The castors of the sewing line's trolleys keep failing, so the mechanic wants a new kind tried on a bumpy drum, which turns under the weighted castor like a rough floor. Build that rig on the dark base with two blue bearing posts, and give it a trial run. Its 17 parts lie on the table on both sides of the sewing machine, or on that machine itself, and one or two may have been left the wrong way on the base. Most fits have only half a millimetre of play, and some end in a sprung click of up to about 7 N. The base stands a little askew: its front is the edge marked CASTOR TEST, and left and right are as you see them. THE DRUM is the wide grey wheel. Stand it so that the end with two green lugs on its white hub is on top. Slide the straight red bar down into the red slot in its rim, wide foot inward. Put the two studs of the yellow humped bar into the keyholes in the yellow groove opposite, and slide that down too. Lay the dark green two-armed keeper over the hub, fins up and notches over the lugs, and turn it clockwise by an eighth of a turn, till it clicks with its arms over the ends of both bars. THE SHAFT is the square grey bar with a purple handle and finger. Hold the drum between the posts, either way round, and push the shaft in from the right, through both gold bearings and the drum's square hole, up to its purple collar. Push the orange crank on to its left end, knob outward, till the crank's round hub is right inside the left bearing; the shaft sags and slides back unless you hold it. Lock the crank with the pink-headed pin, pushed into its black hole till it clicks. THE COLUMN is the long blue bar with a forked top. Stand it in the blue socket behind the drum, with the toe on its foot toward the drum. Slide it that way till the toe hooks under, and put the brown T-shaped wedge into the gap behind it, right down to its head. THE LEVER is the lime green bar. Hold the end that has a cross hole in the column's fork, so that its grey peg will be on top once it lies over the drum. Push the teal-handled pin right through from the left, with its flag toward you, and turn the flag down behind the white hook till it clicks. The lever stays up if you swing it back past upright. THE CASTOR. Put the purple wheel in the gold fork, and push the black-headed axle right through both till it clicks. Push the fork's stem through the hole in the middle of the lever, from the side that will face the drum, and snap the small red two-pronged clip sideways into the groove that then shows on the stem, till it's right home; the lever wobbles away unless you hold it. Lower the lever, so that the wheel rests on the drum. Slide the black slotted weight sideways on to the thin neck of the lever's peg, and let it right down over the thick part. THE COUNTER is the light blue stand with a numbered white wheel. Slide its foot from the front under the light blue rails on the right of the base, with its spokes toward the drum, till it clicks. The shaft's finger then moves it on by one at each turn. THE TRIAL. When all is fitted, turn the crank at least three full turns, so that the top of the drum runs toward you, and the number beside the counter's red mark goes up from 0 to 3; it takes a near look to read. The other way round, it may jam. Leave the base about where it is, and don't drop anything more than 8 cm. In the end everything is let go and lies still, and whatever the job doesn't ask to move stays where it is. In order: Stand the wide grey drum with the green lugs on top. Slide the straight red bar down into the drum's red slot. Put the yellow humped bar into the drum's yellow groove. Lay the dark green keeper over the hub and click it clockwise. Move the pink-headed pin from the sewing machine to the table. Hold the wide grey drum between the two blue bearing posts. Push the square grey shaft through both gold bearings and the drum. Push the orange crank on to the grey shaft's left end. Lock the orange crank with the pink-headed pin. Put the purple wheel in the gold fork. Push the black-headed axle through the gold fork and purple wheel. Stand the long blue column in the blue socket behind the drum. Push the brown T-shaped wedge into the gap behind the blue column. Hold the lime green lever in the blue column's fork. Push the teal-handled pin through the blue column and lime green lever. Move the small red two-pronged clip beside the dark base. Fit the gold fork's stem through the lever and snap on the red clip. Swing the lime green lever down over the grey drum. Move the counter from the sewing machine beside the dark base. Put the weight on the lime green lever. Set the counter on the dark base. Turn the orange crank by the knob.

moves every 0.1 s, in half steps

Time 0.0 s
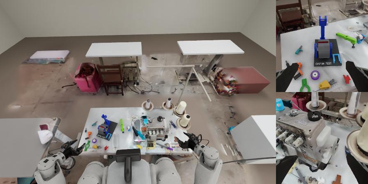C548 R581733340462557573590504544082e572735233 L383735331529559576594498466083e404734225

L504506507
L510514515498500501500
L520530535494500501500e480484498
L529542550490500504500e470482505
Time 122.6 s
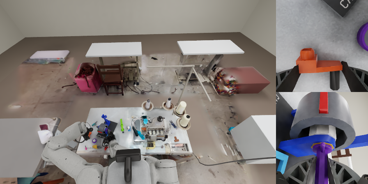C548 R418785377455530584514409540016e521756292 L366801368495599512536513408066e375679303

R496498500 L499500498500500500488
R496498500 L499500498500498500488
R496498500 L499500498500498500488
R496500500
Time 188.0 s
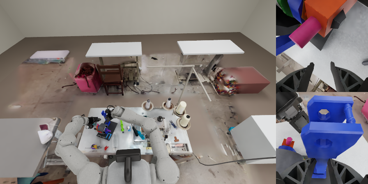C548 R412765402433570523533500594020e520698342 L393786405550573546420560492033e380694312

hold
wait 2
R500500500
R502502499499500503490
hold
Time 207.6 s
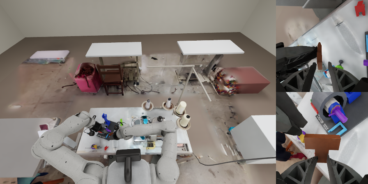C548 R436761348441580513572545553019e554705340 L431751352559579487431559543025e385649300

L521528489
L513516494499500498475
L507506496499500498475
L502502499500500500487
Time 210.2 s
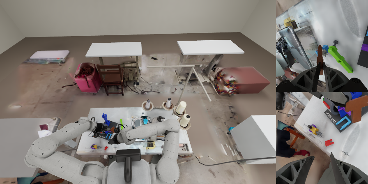C548 R442742332442580513573545552032e557699340 L436752364562575523422556528009e379651292

R499456449 L532478589537438498492
R500472469 L535488601534440509492e492520510
R501488487 L521528598519444523492e520516573
R501496494 L503572588502446529492
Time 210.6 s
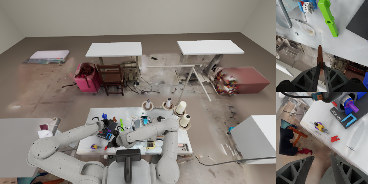C548 R442737327441580512572545553032e555697341 L438750384539570560411546504009e378654293

L491600576490442532492
L485606571485438533492
Re501486502 L486598561480434529492
Re501486502 L487586558478430525492
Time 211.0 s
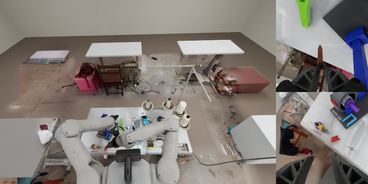C548 R442736327441580513572545553032e555696341 L431769402485579559416521451009e400661323

L481568545482428523492e608582593
L476556534484426524492e605592573
L462536503493432523492
L454512479503440524492
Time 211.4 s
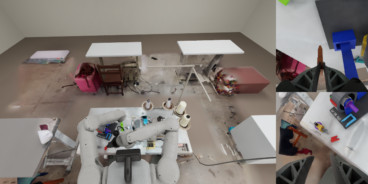C548 R442737327441580513572545553032e556696341 L423776406447577535450505414009e418674337

L454506468504456521492
L463508471506470517492
L480518479504486510492
L493528488
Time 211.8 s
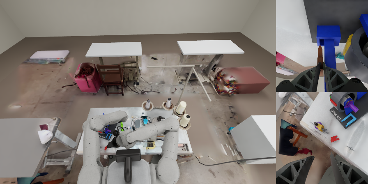C548 R442737327441580513572545553032e556696341 L417778402434570527466504406009e423678339

L497520495
L498508497
hold
hold
L499502498498498497491
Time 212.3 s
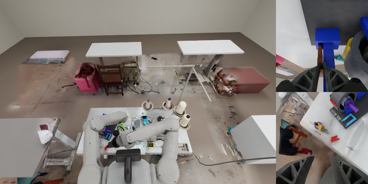C548 R442737327441580513572545553032e556696341 L417780401434570526466504406009e423679339

L499504498497498495491
L499504498497496492491
L500504500497496492492
L500502500497498495491
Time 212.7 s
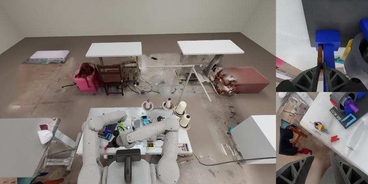C548 R442737327441580513572545553032e556696341 L416780401437574524468504405009e422679338

hold
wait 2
L501504497
L501506497498500497491
L499506498
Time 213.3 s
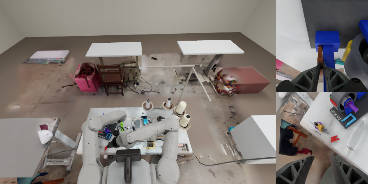C548 R442737327441580513572545553032e556696341 L417781401438575523468503405009e421680338

L497506499
L500506500
L502506499
L502506496
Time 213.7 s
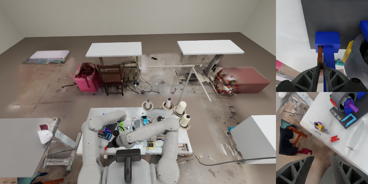C548 R442737327441580513572545553032e556696341 L416781401438575523468503405009e421680338

L502508496
L502508496
L501508497
L501506497
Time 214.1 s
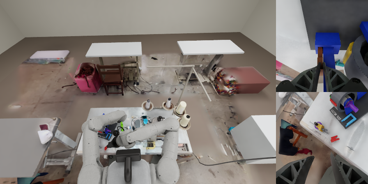C548 R442737327441580513572545553032e556696341 L416782401438575523468503405009e421681338

L501504497
L501504497
L501504497
L501504497
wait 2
L502506499501500502491
L502512499
L502518499500500504491
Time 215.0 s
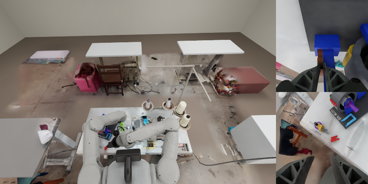C548 R442737327441580513572545553032e556696341 L416783401438575523468503405009e422682339

L500520500501500506492
L500520500
L500518500502500503492
L497514499
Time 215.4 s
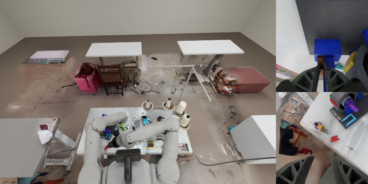C548 R442737327441580513572545553032e556696341 L417787401435572524469503405009e424685339

L497514499
L497512499
L497510499
L497508499
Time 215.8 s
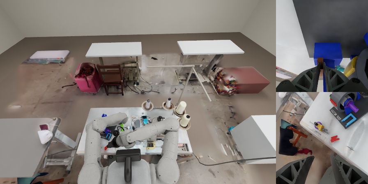C548 R442737327441580513572545553032e556696341 L417789401435572524469503405009e425687339

L497508499
L497508499
L497506499
L497506499
L497506499
L497506499
L497506499
L497506499
L497506499
L497506499
L497506499
L497506499
L497506499
L497506499
L499504498500500500514
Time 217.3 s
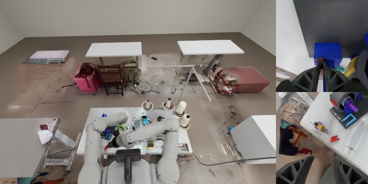C548 R442737327441580513572545553032e556696341 L417789401435572524469503405009e425687339

L499502498500500500514
L499500498500500500511
L498494504
L497494507
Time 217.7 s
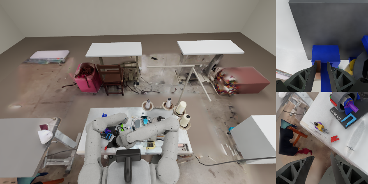C548 R442737327441580513572545553032e556696341 L417790400435572523469503405021e425687339

L497494507
L497494507
L499494506
L498496504
L498498504
hold
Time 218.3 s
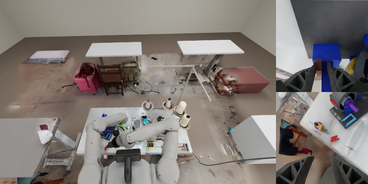C548 R442737327441580513572545553032e556696341 L417790401435572524469503405021e425687339

hold
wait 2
L508492497
L516482495
L536470487496506498500
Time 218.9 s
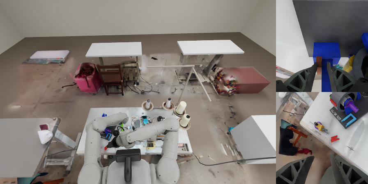C548 R442737327441580513572545553032e556696341 L418787400435572524468503405021e424685339

L554462480494514494500
L568476476484536486506
L570492473476554480506
L571498467471564476506
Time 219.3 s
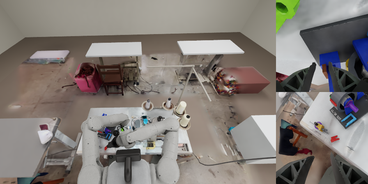C548 R442737327441580513572545553032e556696341 L432785394452582530441495419027e420676338

L576498464470570474500
L575498465472568475500e443480477
L573498466472566475500e450492480
L562500471475552478500
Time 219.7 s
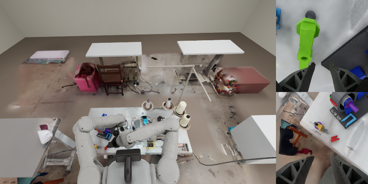C548 R442737327441580513572545553032e556696341 L448785387482595527409495458029e411672334

L548498479480542484500
L533498489488528489506
L520498494493516493506
L509498499498508497500
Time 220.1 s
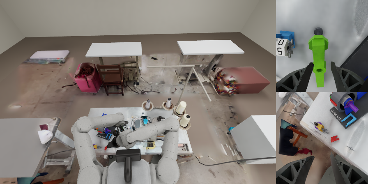C548 R442737327441580513572545553032e556696341 L454786384494598521403499476034e409671333

L503498501
hold
hold
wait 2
L500512504
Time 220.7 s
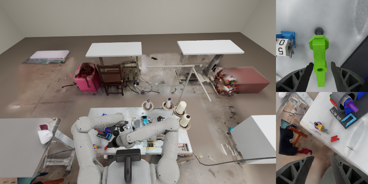C548 R442737327441580513572545553032e556696341 L454785384494598521403499477035e409671333

L500524507
L500540507
L498548508
L496544505
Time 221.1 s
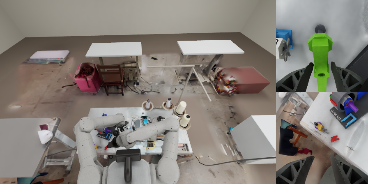C548 R442737327441580513572545553032e556696341 L454792387495597522403500477035e411676335

L497538502
L500522500500500500474
L501510497500500500474e494512499
L501502497500500500484e492508498
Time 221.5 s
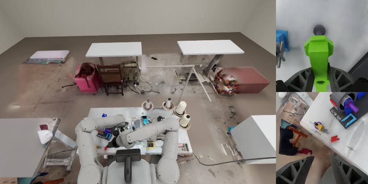C548 R442737327441580513572545553032e556696341 L453796387495597522403500477020e411679335

L501502497500500500489
L501502497500500500489
L501502497498500501489
hold
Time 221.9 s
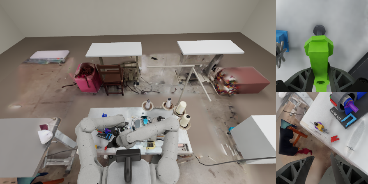C548 R442737327441580513572545553032e556696341 L453796387494597522403500477020e411679335

hold
hold
hold
L499488498
L499474498
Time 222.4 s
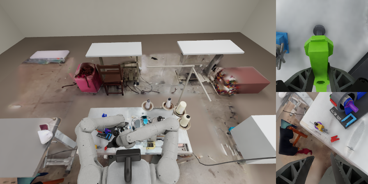C548 R442737327441580513572545553032e556696341 L453795386494598521403499477020e410678335

L497450499502490492490
L494432501503480486490
L480424494500458474490
L474422488497440462490e399494436
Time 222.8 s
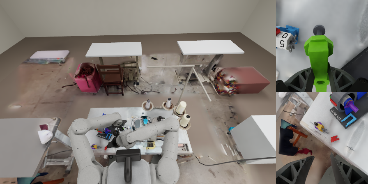C548 R442737327441580513572545553032e556696341 L452783384504598519411512457020e400674328

L466418483493430455490e384508417
L467416481493426450490
L464414480489424453490
L464414480486426452490
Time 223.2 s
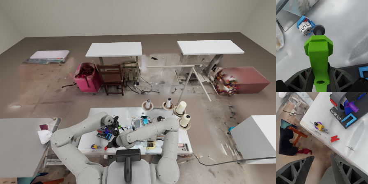C548 R442737327441580513572545553032e555696341 L446768378526595518453529417020e380676311

R496500509504502500500 L464412480482428452490e430528400
R494502520507504500500 L463414478477428453490e442534400
R484504543513508499500 L465416477472430451490
R480508562521514499500 L464418476468434452490
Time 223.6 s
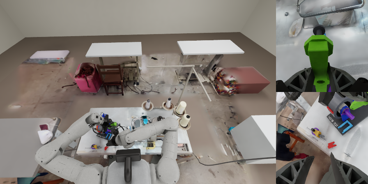C548 R440737333442578521574541553032e553695342 L440751373548586519509517402020e369681292

R472510584529518498500 L463418478466436453490
R470512595534520498500 L464418480467438455490
R471512586529518498500 L467430485471448461490
R477512573524516497500 L474440488477458467490
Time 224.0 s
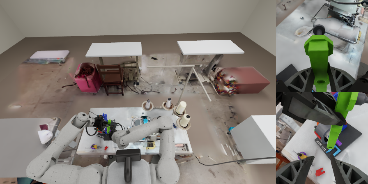C548 R434739350446571545581529550032e545693344 L434737368564573522548485414020e366684279

R484508550515512498500 L481458493485472479490
R489506531511506498500 L486472497490484488490
R496504517506504499500e489484502 L494486499496494493490
R499502506e496484500 L495492503
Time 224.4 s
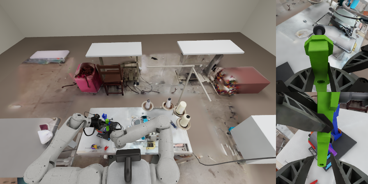C548 R432740356449569552584525548032e541692344 L432733367568569524554474420020e365685275

L497496502
L499496503
L499496503
L498496501
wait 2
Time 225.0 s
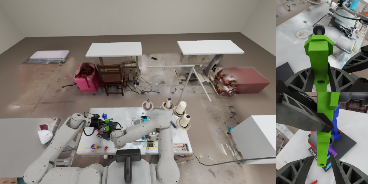C548 R432739356449569552584525548032e541691344 L432732367568569524555474420020e365685275

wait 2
R495510508
R490518514
R482528521
R479534523
